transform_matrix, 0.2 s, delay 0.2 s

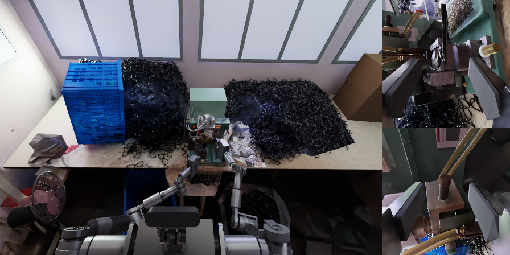R 761 -266 280, 93 30 -22, -23 0 -97, 38. L 625 -127 220, 77 -50 -40, -41 9 -91, 40. Camera -123 -44 1362, 69 -1 -72, 0 -100 2
right matrix: 0.291 -0.226 0.930 0.761 -0.954 -0.002 0.299 -0.266 -0.066 -0.974 -0.216 0.280; gripper: 0.038
left matrix: -0.485 -0.414 0.770 0.625 -0.864 0.091 -0.495 -0.127 0.135 -0.906 -0.402 0.220; gripper: 0.040

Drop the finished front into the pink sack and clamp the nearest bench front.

right matrix: 0.290 -0.227 0.930 0.771 -0.954 0.003 0.299 -0.263 -0.071 -0.974 -0.216 0.278; gripper: 0.037
left matrix: -0.483 -0.416 0.771 0.633 -0.865 0.089 -0.494 -0.133 0.137 -0.905 -0.402 0.217
